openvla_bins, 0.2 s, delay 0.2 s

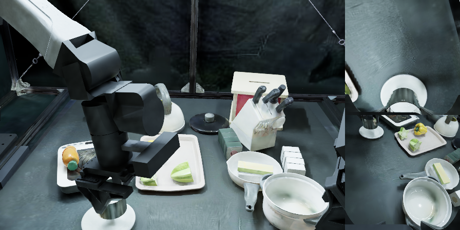R 246 155 531, -63 33 70, 48 -55 68, 59. L -116 149 600, 17 91 38, -47 42 -78, 51. Camera 474, 0 -88 -47

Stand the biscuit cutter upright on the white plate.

115 134 144 129 128 128 164 133 129 128 126 129 124 37
